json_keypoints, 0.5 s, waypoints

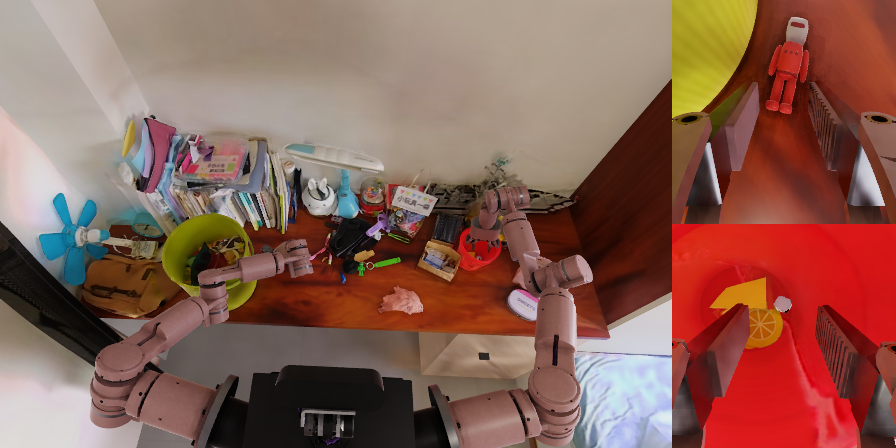R 576 -492 92, 8 -22 -97, -22 -95 20, 42. L 518 270 22, 23 44 -87, 84 -53 -5, 32. Camera -101 -16 1301, 53 3 -85, 5 -100 0
{"right": {"points": [566.7, -464.8, 208.6, 583.4, -462.1, 85.8, 569.6, -521.0, 98.2]}, "left": {"points": [490.6, 217.3, 125.9, 540.0, 256.3, 20.4, 496.2, 283.9, 22.9]}}

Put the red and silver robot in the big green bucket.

{"right": {"points": [566.6, -464.8, 208.6, 583.4, -461.7, 85.7, 569.5, -521.5, 98.3]}, "left": {"points": [490.8, 219.0, 125.5, 533.1, 262.6, 20.6, 503.2, 281.4, 22.3]}}
